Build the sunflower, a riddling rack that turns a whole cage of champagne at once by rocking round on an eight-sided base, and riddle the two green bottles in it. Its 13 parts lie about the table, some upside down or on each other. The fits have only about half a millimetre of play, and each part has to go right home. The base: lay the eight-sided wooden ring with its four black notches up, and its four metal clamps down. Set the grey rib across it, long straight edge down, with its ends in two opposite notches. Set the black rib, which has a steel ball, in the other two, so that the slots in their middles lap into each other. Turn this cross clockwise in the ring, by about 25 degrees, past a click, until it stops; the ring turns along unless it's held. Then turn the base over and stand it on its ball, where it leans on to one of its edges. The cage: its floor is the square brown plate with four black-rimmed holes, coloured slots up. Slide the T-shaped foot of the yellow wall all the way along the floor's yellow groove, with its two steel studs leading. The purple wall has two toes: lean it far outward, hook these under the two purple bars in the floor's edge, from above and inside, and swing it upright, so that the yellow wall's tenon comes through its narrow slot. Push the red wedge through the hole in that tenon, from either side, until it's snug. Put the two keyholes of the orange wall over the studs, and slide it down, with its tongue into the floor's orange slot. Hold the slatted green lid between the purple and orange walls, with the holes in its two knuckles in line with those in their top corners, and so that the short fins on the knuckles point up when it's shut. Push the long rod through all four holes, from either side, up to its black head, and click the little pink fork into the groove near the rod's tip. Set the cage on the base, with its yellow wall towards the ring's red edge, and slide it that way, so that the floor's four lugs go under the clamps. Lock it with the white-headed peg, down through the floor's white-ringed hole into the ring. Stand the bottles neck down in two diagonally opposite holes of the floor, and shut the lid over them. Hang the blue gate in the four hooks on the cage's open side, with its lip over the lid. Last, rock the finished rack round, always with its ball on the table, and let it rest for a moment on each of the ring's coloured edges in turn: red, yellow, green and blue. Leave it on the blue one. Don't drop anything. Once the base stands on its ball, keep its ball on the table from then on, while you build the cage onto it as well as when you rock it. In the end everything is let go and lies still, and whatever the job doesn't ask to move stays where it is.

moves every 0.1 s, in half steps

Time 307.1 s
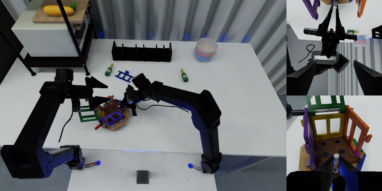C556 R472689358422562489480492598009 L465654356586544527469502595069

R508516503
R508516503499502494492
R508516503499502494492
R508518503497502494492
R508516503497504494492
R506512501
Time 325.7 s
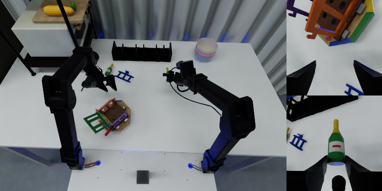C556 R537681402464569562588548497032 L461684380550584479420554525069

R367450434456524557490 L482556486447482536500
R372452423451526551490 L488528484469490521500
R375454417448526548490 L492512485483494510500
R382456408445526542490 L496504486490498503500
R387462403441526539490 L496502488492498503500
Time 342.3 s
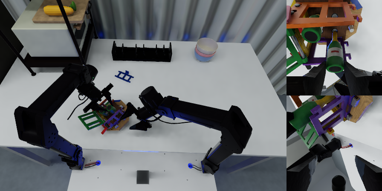C556 R482678329419554478559575470069 L464675348552584485569469566031

hold
hold
hold
L500508502
L501512504496500499490
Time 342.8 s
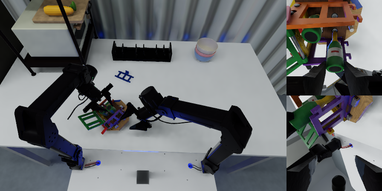C556 R482678329419554478559575470069 L464675348552584484569469566031

L503516506
L503516506
L505516503
L505516503
L505512503
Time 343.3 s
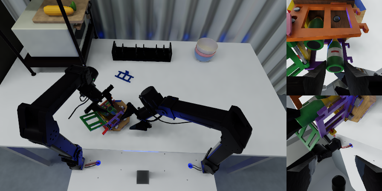C556 R482678329419554478559575470069 L465678347554583482568470566032

L499508506
L497506507
L497506507
L497506507
L497506507
L497506507
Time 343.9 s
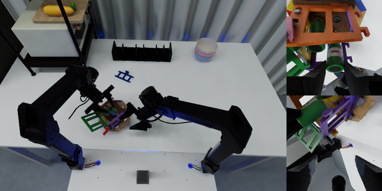C556 R482678329419554478559575470069 L465678347554582482568470566031

L497506507
L495506507
L495504505
L494504503
L494504501
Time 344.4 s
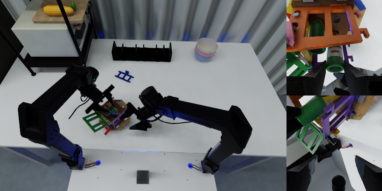C556 R482678329419554478559575470069 L465678348554582483568469566032

L496504501
L494504501
L494502501
L496502501
L496502501
L496502501
L496502499
L496502499
L498502498
L498502498
L496502499
L496500499
L496498501
L496496499
L498494498
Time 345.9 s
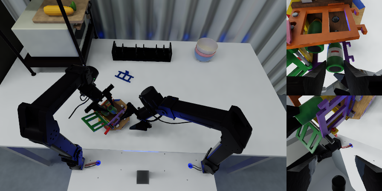C556 R482678329419554478559575470069 L465678349553584484569469566032

L500494498498498498490
L502494498
L503494495
L503492495
L505492495497498496490
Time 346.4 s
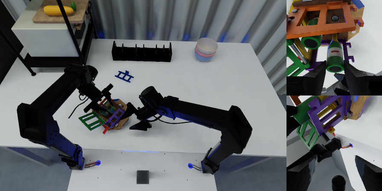C556 R482678329419554478559575470069 L463677349551584485569470566032

L505490495497498494490
L507490495497498494490
L509490495497498492490
L511490494497498492490
L513488494499498490490
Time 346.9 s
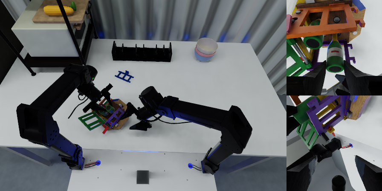C556 R482678329419554478559575470069 L462677349550586485569471566032

L516488496499498490490
L516488496496500488490
L516488496496500488490
L516488496498500488490
L516490496499500490490
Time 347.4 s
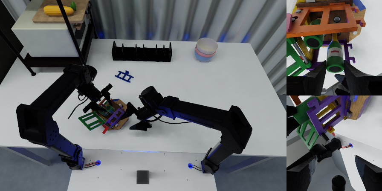C556 R482678329419554478559575470069 L463677349551585485568471567032

L512492498499500492490
L508494497
L504496499
hold
hold
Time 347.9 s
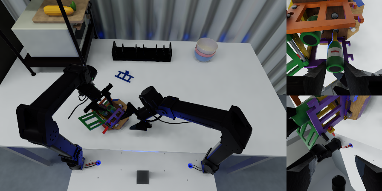C556 R482678329419554478559575470069 L464676349553583485567470568032

hold
L500500502500496500490
L501500504500490502490
L501502504500490502490
L501506504500492502490
L498506502
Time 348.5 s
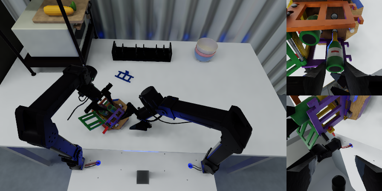C556 R482678329419554478559575470069 L464676349554583488564469571032

L498504500
hold
L498504500
L498504500
hold
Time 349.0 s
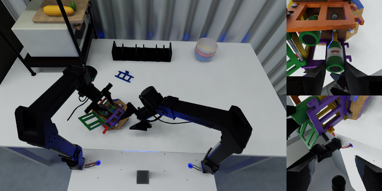C556 R482678329419554478559575470069 L464677349554584488563470571032

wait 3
L498500502
hold
L499500504
L497500505
L497500505
hold
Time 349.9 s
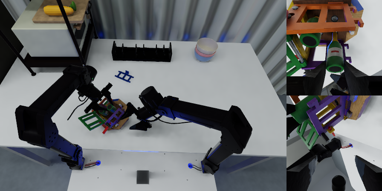C556 R482678329419554478559575470069 L464677350553584488563470571032

hold
hold
hold
hold
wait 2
R510494513495482497500
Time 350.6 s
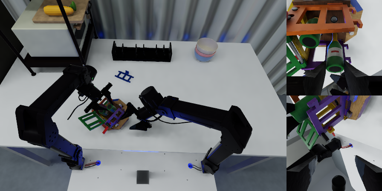C556 R482678329419554476559575471069 L464677350553584489563470571032

R520490525493466491500
R531490532490454487500
R536494523490450485500
R536496515488452488500
R536494511488458490500
